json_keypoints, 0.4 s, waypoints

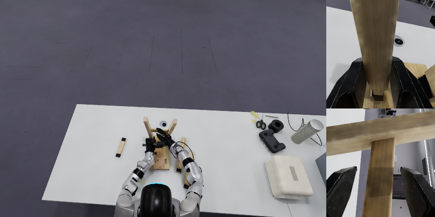R 459 11 157, 72 69 -13, 17 1 99, 50. L 456 46 79, 95 -5 -30, 1 -98 20, 21. Camera -97 -5 1207, 57 -1 -82, 2 -100 3
{"right": {"points": [372.7, -71.6, 172.4, 452.9, 10.4, 122.7, 464.8, 10.8, 191.7]}, "left": {"points": [341.5, 52.3, 114.9, 456.1, 26.1, 83.0, 455.6, 66.6, 74.8]}}

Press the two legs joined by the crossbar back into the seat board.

{"right": {"points": [325.9, -137.1, 175.9, 407.8, -55.1, 129.1, 424.4, -63.1, 196.6]}, "left": {"points": [341.5, 52.3, 114.8, 455.9, 36.6, 80.7, 455.7, 56.2, 76.8]}}
